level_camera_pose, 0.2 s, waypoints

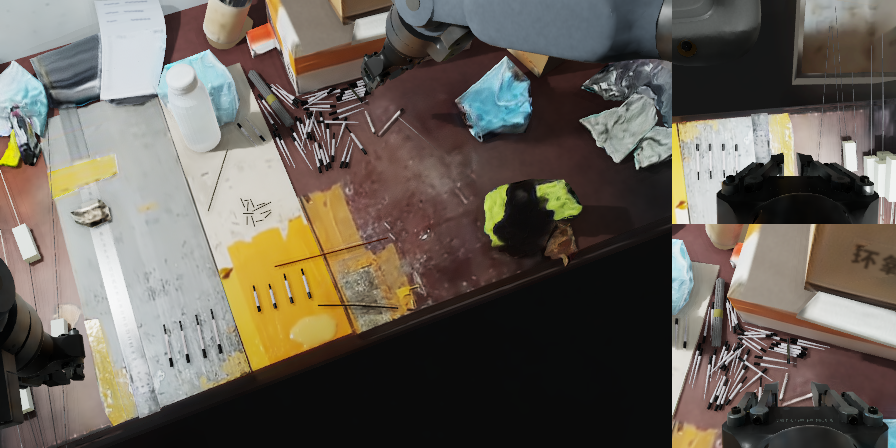R 64 843 598, -16 95 27, 84 -1 54, 35. L -304 807 160, 0 100 0, -96 0 -27, 15. Camera 944, 0 92 40, 100 0 0
R516711399484595527584499554035 L424702290500600500404500473015

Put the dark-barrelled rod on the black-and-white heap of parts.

R521706384485596522583500556040 L424702290500600500404500472016
